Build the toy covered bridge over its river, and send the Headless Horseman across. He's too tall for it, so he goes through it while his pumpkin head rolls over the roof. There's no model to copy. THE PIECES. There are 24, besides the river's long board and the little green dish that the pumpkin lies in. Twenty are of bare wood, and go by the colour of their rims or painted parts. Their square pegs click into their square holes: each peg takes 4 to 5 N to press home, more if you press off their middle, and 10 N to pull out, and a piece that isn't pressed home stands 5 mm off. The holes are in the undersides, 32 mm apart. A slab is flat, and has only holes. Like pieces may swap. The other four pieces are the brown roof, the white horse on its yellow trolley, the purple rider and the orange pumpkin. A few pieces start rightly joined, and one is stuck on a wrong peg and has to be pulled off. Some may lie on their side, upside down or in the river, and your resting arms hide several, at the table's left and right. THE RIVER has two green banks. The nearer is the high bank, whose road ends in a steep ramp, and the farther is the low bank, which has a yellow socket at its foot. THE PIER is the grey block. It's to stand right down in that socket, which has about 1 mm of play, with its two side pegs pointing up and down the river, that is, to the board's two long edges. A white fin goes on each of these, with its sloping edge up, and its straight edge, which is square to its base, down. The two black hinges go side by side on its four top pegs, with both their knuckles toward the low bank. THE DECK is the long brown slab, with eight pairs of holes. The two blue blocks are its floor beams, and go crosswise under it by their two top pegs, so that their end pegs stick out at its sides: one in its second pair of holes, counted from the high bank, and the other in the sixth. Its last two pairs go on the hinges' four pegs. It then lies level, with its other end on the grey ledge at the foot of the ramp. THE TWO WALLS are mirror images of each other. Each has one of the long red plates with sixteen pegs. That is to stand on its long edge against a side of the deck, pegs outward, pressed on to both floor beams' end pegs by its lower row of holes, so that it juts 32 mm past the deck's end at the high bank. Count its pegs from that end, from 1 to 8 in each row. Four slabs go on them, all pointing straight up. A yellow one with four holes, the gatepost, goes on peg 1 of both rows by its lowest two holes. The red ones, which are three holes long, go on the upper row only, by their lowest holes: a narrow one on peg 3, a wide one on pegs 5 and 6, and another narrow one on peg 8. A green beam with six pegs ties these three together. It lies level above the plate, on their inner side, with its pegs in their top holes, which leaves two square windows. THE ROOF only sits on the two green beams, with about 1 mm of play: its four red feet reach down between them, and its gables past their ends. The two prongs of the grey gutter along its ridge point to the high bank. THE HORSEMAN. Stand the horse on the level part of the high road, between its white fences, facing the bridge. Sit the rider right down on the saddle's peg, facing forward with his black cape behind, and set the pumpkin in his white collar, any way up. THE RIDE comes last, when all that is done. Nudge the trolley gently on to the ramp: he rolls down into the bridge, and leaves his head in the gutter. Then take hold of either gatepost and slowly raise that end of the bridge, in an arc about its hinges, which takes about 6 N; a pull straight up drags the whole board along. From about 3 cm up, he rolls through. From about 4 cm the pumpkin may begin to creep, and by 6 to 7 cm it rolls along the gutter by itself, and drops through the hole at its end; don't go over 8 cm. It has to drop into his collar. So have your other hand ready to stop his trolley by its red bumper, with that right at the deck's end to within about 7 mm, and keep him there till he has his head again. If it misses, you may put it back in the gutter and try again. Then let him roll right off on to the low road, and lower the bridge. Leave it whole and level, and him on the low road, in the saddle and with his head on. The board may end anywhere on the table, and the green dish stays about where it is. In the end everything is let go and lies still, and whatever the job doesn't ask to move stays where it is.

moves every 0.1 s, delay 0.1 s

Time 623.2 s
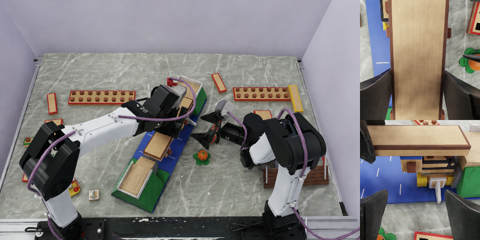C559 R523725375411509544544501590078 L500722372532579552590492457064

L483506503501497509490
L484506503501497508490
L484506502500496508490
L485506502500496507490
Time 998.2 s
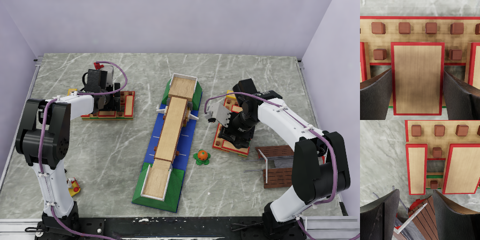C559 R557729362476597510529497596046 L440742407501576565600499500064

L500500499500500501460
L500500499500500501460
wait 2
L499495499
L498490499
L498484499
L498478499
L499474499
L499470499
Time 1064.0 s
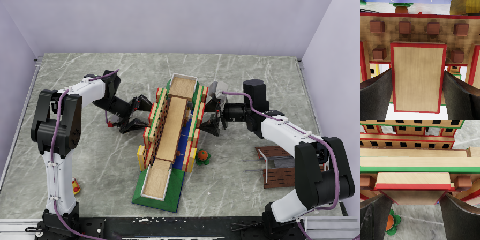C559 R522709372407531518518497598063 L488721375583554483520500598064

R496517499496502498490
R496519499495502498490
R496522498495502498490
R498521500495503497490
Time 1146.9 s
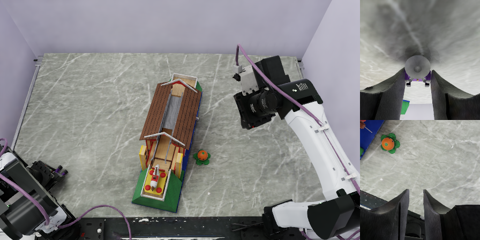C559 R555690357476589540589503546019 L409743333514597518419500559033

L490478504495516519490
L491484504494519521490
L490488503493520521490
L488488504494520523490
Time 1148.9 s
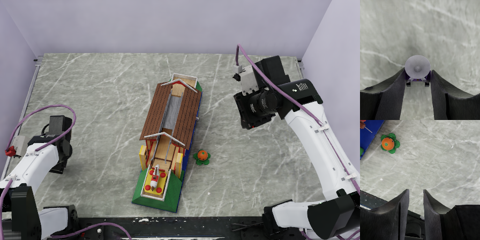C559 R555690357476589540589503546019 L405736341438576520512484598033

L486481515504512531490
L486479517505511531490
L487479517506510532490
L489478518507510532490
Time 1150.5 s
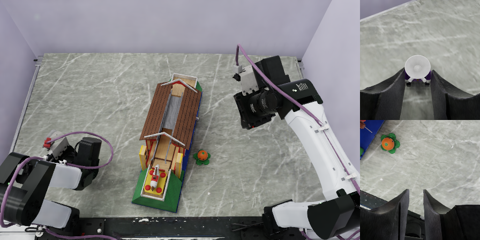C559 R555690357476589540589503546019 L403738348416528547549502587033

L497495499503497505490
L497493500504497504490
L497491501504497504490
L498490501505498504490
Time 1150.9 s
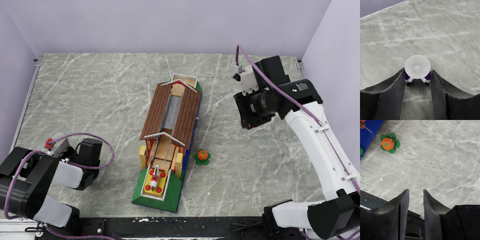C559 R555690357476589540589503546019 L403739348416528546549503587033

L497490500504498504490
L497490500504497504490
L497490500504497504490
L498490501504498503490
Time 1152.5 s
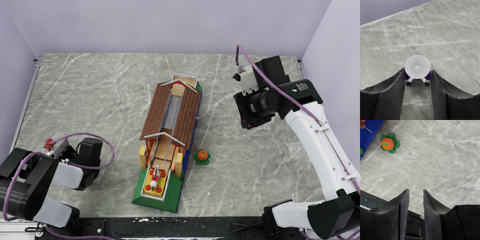C559 R555690357476589540589503546019 L402737348414523545546502589033

L501504501
L501507501
L501510501
L501509501
L501508501
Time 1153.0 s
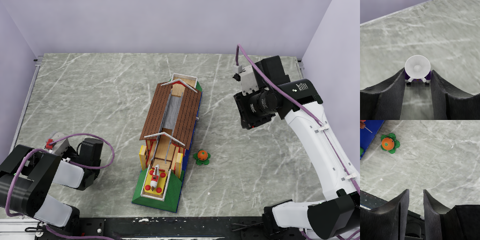C559 R555690357476589540589503546019 L402738348414524544546503589033

L501507501
L501507500
L500506499
L500504498500501500516
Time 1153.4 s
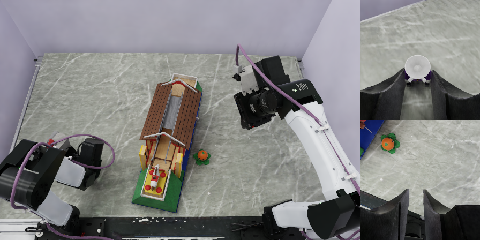C559 R555690357476589540589503546019 L402739348414523545546501589033

L500504498500501500516
L500505496499501500515
L499506495
L499505495497501501500
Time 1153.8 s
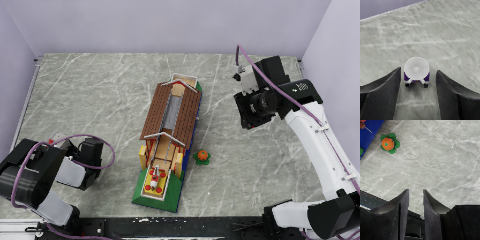C559 R555690357476589540589503546019 L402739349414523545546499589047

L499504496
L500502499
hold
hold
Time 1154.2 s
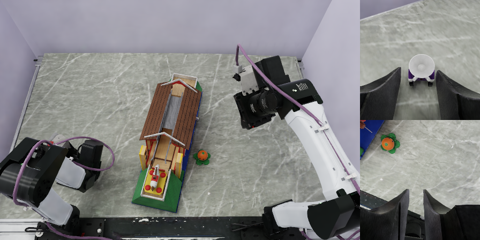C559 R555690357476589540589503546019 L402740348414523545546501589047

hold
hold
L501501500500500499520
L501501500500500499520
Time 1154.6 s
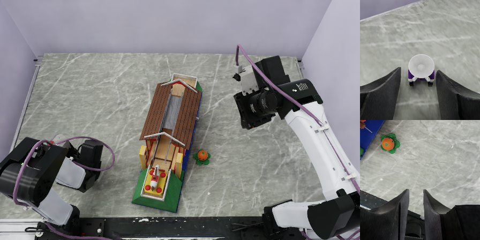C559 R555690357476589540589503546019 L402740348414523545547501588053

L500501500500500499514
hold
hold
hold
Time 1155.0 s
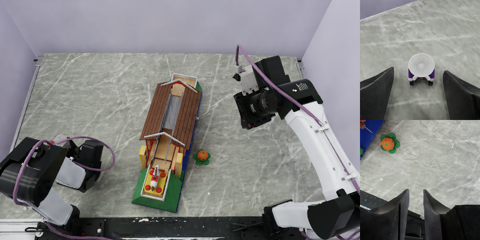C559 R555690357476589540589503546019 L402740348414524545547502588067

hold
L499499500498499495500
L498499500496499489500
L499498501494499485500
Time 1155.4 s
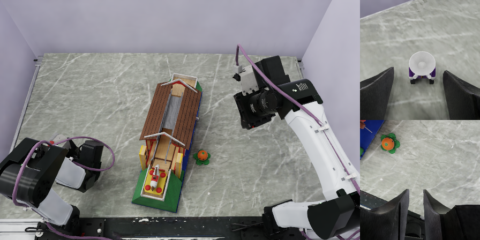C559 R555690357476589540589503546019 L402741348415527546548502588067

L499499502492499483500
L501505498488501482500
L502508496486502482500
L503507495486502481500
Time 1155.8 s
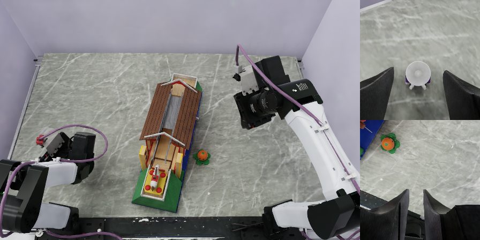C559 R555690357476589540589503546019 L401739349420543542546499589067

L504506497487502481500
L504504498488502481500
L504504499489502480500
L505502499489502480500
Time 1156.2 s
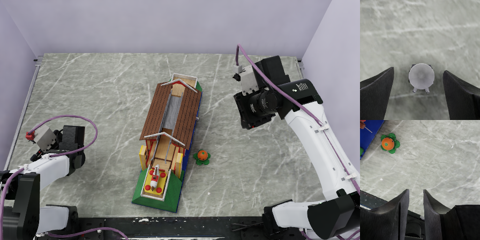C559 R555690357476589540589503546019 L401740348430561536545500589067

L505501501489503481500
L506500501489504481500
L506501500489504481500
L505502499488504481500
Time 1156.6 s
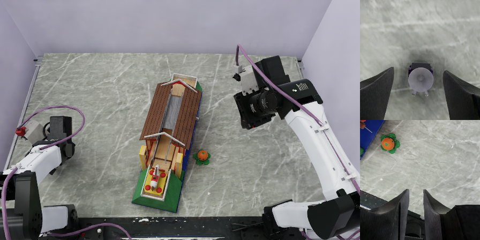C559 R555690357476589540589503546019 L402740348442576530544498590067

L506503499488504481500
L506502499489505481500
L506501499489505480500
L505501499490505480500
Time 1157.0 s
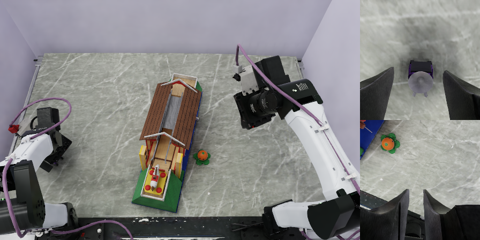C559 R555690357476589540589503546019 L402740348457588522544499590067

L505500500490505480500
L506500500490505480500
L507499500490505480500
L507499499490504480500
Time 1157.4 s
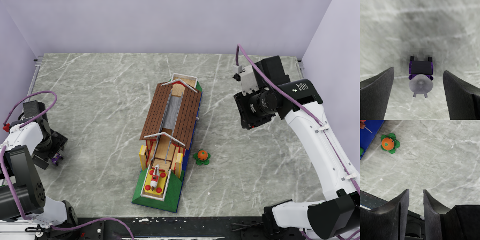C559 R555690357476589540589503546019 L402740348475596513544499590067

L506499498490504480500
L506499497491504480500
L506498497491504480500
L507498497491504479500
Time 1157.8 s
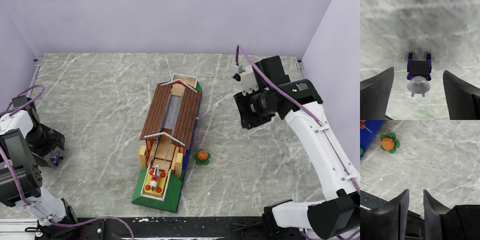C559 R555690357476589540589503546019 L403740348492600505544499590067

L507497497491504479500
L506497497491503479500
L507497496491503479500
L507496496491503479500
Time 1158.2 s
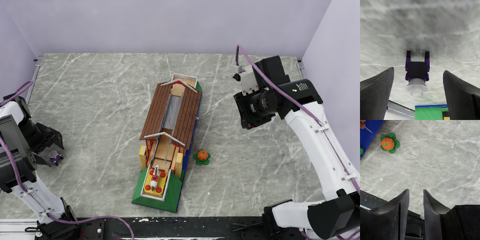C559 R555690357476589540589503546019 L402740349510599496544499590067

L507496495490503478500
L508495494490503478500
L508494494490503477500
L509493493491502477500
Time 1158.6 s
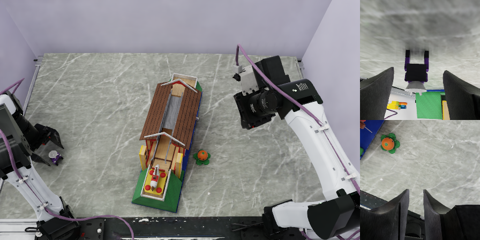C559 R555690357476589540589503546019 L402741349526596487544500590067

L509492493491502477500
L508492493493502482500
L508492493495502487500
L508492494498501491500
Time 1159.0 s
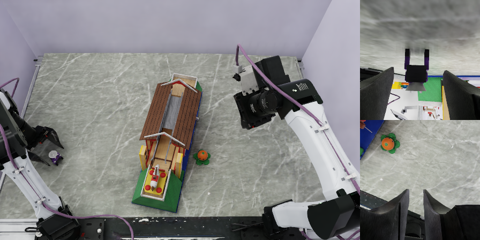C559 R555690357476589540589503546019 L403741349540590480545500589067

L506492495499501493500
L505494496499501494500
L504495497499501495500
L503496497499500496500
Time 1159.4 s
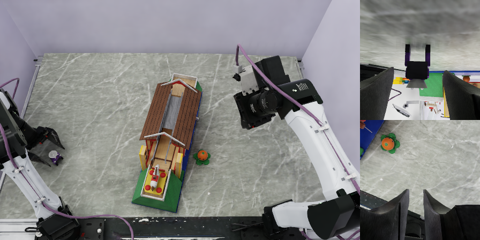C559 R555690357476589540589503546019 L404739348542588479546499589067

L501498498
hold
hold
hold
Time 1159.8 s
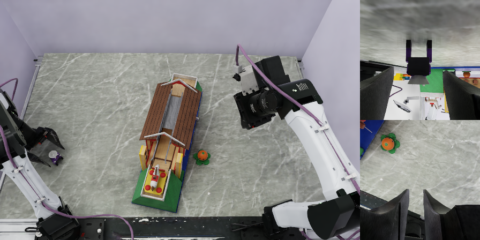C559 R555690357476589540589503546019 L404739348545587479546498589067

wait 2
L501503501
L501506501
L502509500501501500500
L502512500
L502512500
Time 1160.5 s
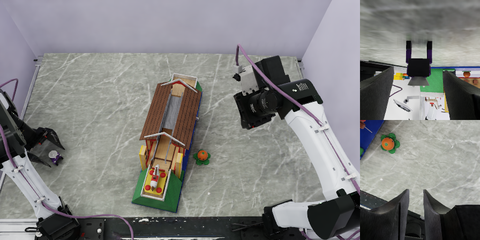C559 R555690357476589540589503546019 L404739348545587479546498589067

L503511499
L503509498
L503507498
L503506498
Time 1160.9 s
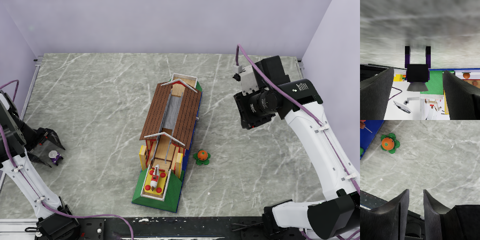C559 R555690357476589540589503546019 L404741348545587480546497589067

L503506497
L502505498
L501503499
hold
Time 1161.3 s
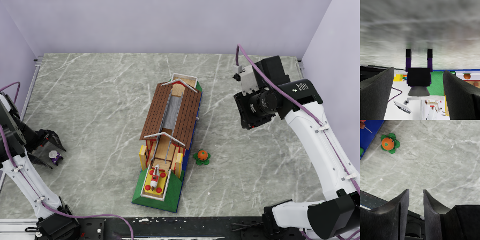C559 R555690357476589540589503546019 L405742347545587480546497589067

hold
hold
hold
hold
L501499500500501500460
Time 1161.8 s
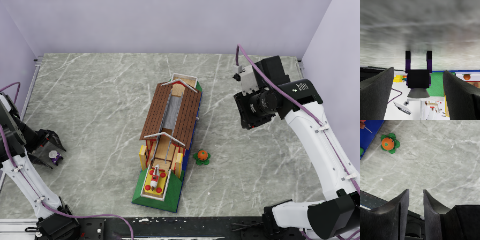C559 R555690357476589540589503546019 L405742348545587480546497589067

L501499500500501500460
L501499500499501500460
L501499500499501500467
L501499500499501500468
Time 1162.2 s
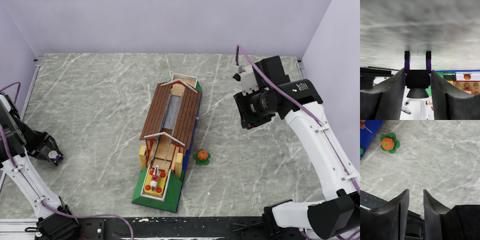C559 R555690357476589540589503546019 L405742348545587480546497589033

L500499500500500500468
hold
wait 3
L500484499501499499490
L502469499502498498490
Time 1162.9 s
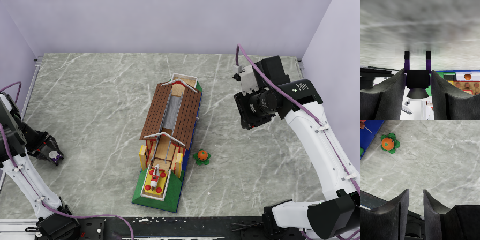C559 R555690357476589540589503546019 L405742347545587479546497589033

L509463494511497498490
L515460492521496498490
L520464486526503499490
L518472485526510500490
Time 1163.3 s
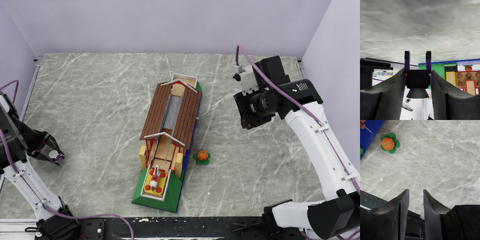C559 R555690357476589540589503546019 L410732343548587488545487588033

L512484492524517502490
L509491495522521502490
L508494498521524503490
L509493499521525503490
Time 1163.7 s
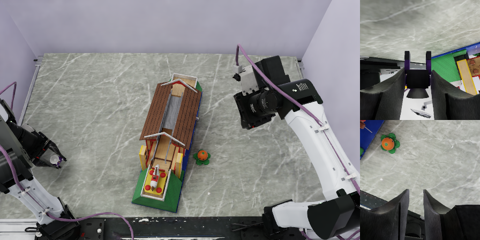C559 R555690357476589540589503546019 L414728338546588495559473576033

L509492499521526503490
L509492498521525503490
L509492498520525503490
L510492498520526502490
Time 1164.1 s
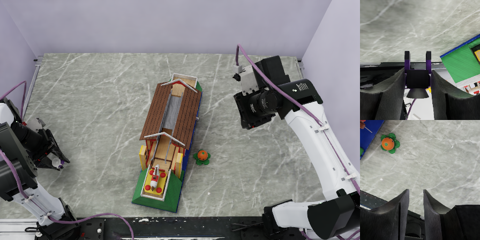C559 R555690357476589540589503546019 L417726336544590498576464555033

L510492499520526502490
L511492498519526502490
L512492497518526502490
L512492497518526501490
